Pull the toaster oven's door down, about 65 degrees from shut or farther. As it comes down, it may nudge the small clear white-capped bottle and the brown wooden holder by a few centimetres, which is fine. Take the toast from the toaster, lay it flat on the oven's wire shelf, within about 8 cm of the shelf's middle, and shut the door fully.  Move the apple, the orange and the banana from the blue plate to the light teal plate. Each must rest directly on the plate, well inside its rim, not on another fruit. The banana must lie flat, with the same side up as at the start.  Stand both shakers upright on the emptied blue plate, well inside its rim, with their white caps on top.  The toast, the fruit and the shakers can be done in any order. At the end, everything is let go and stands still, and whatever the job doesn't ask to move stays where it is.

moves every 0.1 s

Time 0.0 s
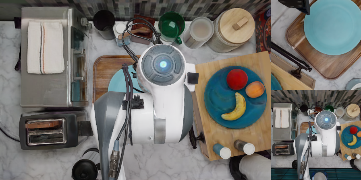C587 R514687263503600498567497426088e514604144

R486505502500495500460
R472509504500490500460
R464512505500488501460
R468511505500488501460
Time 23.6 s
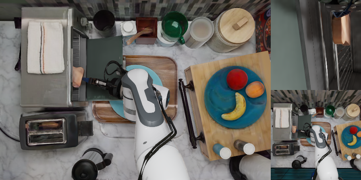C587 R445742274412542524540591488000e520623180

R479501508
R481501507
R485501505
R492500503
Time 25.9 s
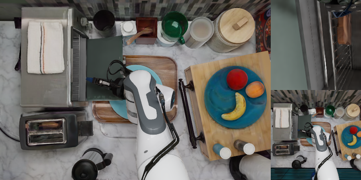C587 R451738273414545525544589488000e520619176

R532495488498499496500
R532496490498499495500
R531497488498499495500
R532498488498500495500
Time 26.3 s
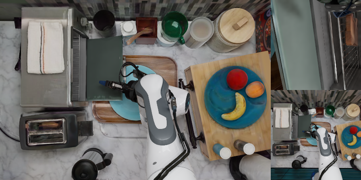C587 R465737269418552523550586486000e521615170

R532498488498500495500
R531498488498499494500
R532498489498499494500
R532498489498500495500
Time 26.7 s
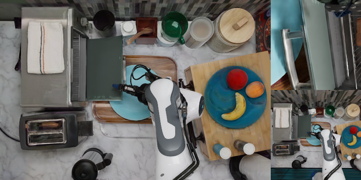C587 R480736265423560522558580484000e522612164

R532498487498500495500
R531502488498499494500
R530506489498499494500
R520519492498499497500
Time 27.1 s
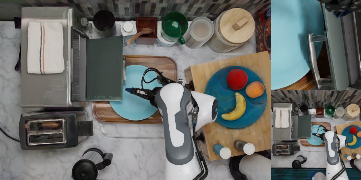C587 R493738261428566520564575482000e524611162

R511529495499500498500
R502536498
R499534501
R488524502
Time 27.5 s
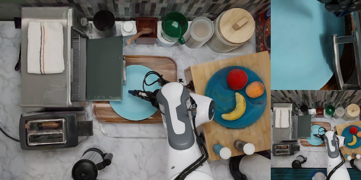C587 R494752260428567520565574482000e526615168

R480517502
R473500502
R474489500
R476468499
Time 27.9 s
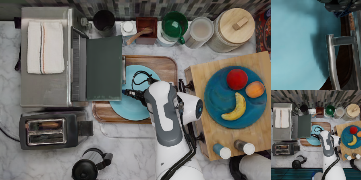C587 R484751261429567520565574482000e523615168

R474453498
R466449498
R463456497
R461470497
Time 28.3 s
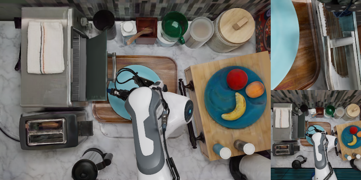C587 R472734261429567520565574482000e517608157

R462476498
R464484499
R468488499
R482495500
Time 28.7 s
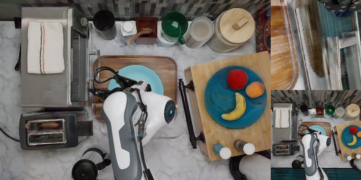C587 R456726260429567520565574482000e512606153

R485497500
R485497500
R480497500
R484498500
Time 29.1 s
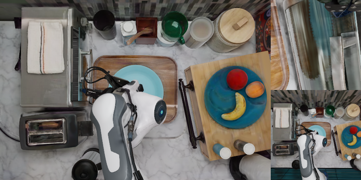C587 R450724260429567520565574482000e511606153

R490500500
R492501500
R491501501
R492501501
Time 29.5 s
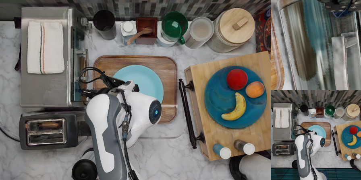C587 R446724260429567520565574482000e510607153

R493500500
R493500500
R494500500
R496501501
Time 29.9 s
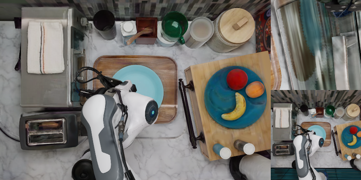C587 R445724261429567520565574482000e510607153

R497501500
R497500500
R497500499
R497500499
R497500499
R497500499
R497500499
R510495498
R523490497
R534484496499500499540
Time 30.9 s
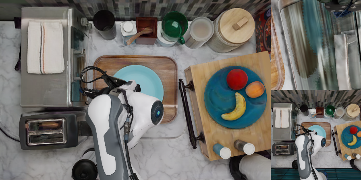C587 R450722261429567520565574482001e510606150

R534482494499499498540
R534475493498499493540
R538468492496500489540
R540461491495500486536
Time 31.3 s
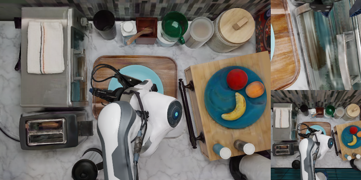C587 R463712259435574519571568480032e511603141

R539462491495499486526
R524481495497500491516
R508496497498500498507
R500507498
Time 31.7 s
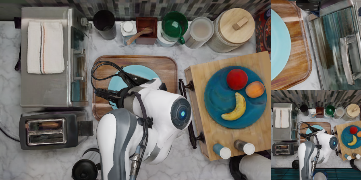C587 R473703257444582515579557478058e510602134

R501502501
R501498500
hold
R501500498
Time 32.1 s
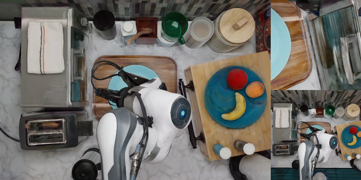C587 R473703257444582515579558478058e510602134

hold
hold
R509501502501500498500e501500501
R535503509501501495500e504500505
R571507516500503491500e509501512
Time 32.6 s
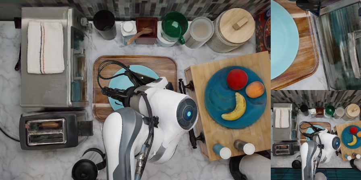C587 R478703258447583516580555478058e511602134

R605510517499504487500e514502519
R628513510497504484500e519503521
R644512497495505481500e522504519
R653511482493506481500e524505518
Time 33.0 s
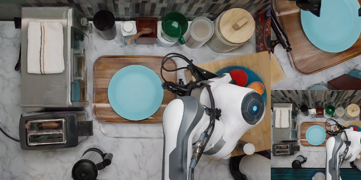C587 R532708262469594517589535470058e518603141

R651510466491506481500e525506515
R639509453489506483500e525506512
R616505450489505486500e523506508
R587502457491504489500e519505505
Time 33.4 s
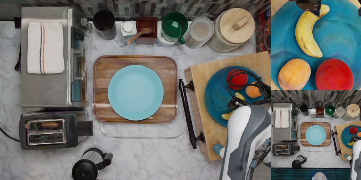C587 R591711242494600505590508458058e528606146

R549501474494502493500e511503503
R514500492498500497500e503501501
hold
hold
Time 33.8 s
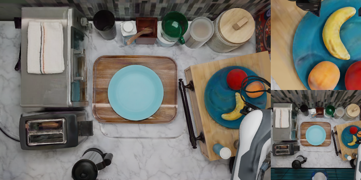C587 R604711236500600500590500456058e531607146

hold
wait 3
R503513505
R506526510499501500500
R507535511
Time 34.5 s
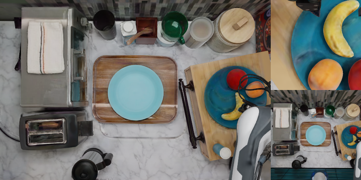C587 R604716237500600500590500456058e533608149

R506530510500501500500
R503514505
R501512501
R500515500
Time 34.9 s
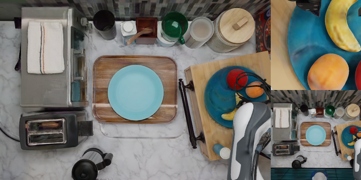C587 R606726240500600500589500455058e537610153

R501519501
R501510501
R501505500
R500505500
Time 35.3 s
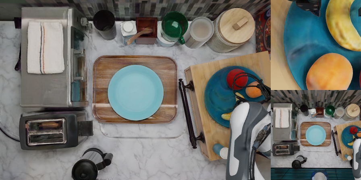C587 R606731240500600500589500455058e538611154

R500509500
R501509501
R501507500
R501507500
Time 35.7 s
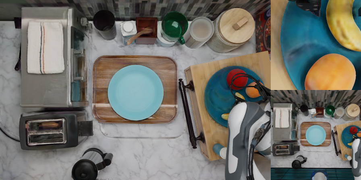C587 R606734240500600500589500455058e539612155

R501506500
R501504500500500500460
R501501500500500500460
R501500500500500500460
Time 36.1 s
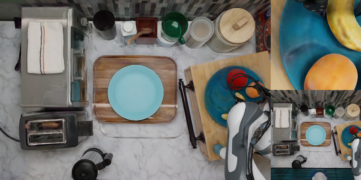C587 R606736240500600500589500455042e539612156

R501499500500500500460
R500500500500500500461
R500500500500500500461
R500500500500500500461
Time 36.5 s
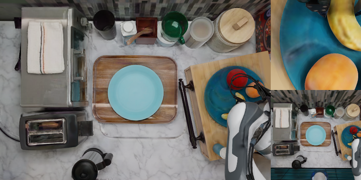C587 R606736240500600500589500455039e539612155

hold
R500480500
R500460500
R494443499
R488445500
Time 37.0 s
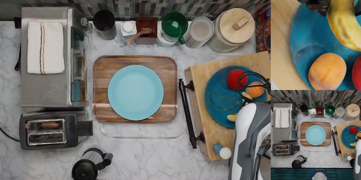C587 R605718240500600500589500455039e535609151

R476470503
R469489505
R464504504
R467505504
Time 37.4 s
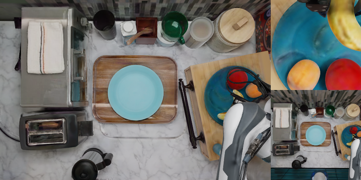C587 R593714242500600500589500455039e529606147

R468507503
R468510504500499500490
R468512505
R468512504
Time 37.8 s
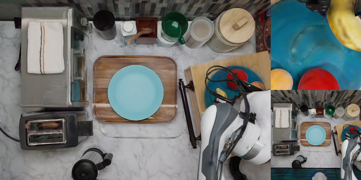C587 R579718244500600499590500456039e526605146

R469513504
R469514504
R470515504501499500490
R469515504
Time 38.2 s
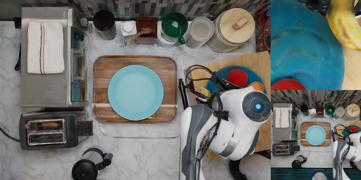C587 R566724245500600499590500457039e523605145

R470516503
R470516504
R471517504
R471517505
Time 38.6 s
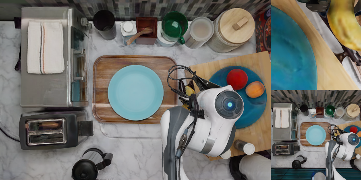C587 R553731247500600500590500457039e521605146

R471518505
R472519505
R472520504500499499490
R473520504
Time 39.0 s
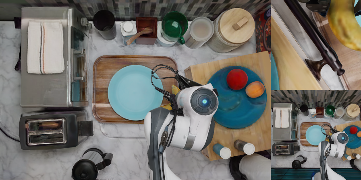C587 R541739249500600499591500458039e521606150

R473519504
R474519505
R475521504
R474522505
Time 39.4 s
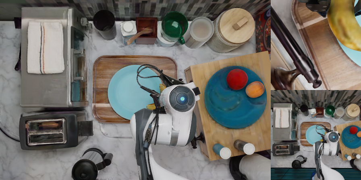C587 R530748250500600499591500458039e520607154

R475522504
R476521504501499500490
R486513502
R490512502
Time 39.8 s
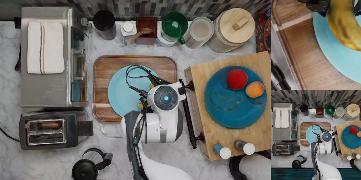C587 R521755251500600500591500459039e521610160

R491512502
R487515503
R490512503
R496508502
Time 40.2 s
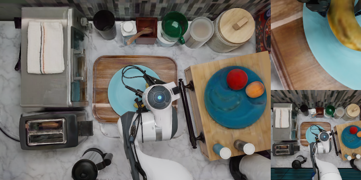C587 R517760252500600500591500459039e521611163

R499508501
R499509501
R499508502
R499506502
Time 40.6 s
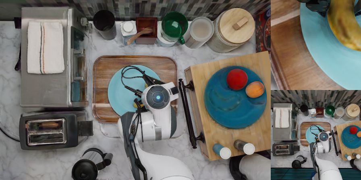C587 R517763252500600500591500459039e522613166

R499506501
R499507501
R499504501
hold
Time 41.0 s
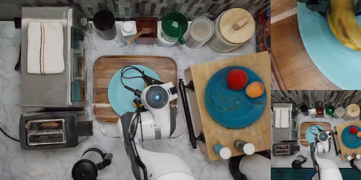C587 R516766252500600500591500459039e522614167

hold
hold
hold
R500500500500500500514
R500500500500500500514
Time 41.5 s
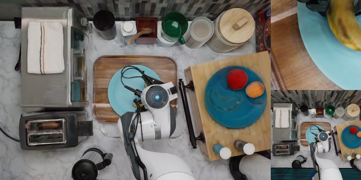C587 R516766252500600500591500459039e522614167

R501500500500500500514
R500500500500500500508
R502482500
R503465500
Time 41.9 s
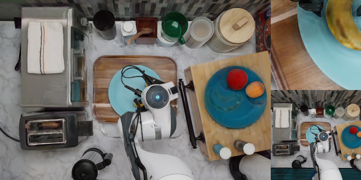C587 R517764252500600500591500459053e522613166

R514451502499505500535
R523454503499510501535
R534461507499513501533
R537465507500515501523
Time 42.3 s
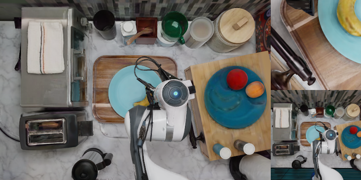C587 R529742255500600500583500445080e520607155

R539467508500516500513
R540468508500516500500
R536474508499514501500
R531479507500512501500
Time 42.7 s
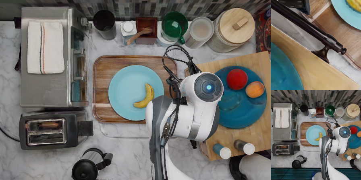C587 R546730258501600500568499427088e522607152

R527484507500510501500
R527486507500510501500
R527486507500510501500
R527487507500509500500
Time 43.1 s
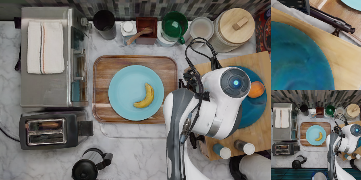C587 R558723260501600500556500417088e525607153

R527488507500508500500
R528488508499508501500
R530489507499509501500
R530489508500508501500
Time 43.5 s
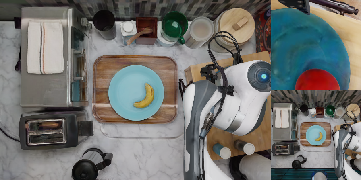C587 R571718263500600500545499411088e528609156

R528490508500507500500
R529491507500507500500
R530493508500506500500
R531494508500506501500
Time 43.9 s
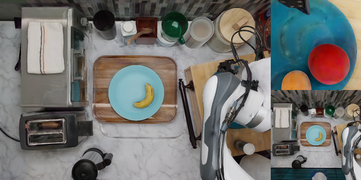C587 R583714265501600500535500406088e532612160

R518497505500503501500
R514498505
R515499505
R521498506
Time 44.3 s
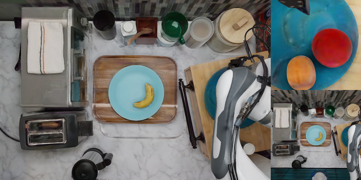C587 R590712267501600500534500406088e535614162

R513501504
R507501504
R507500503
R510501503
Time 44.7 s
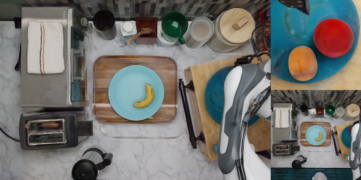C587 R595713268501600500534500406088e538616165

R508502503
R506502503
R506501502
R507501502
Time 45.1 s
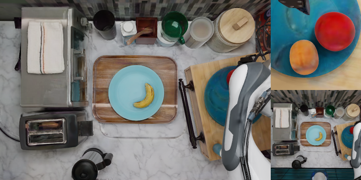C587 R598713268501600500534500406088e539617166

R506501503
R503501503
hold
hold
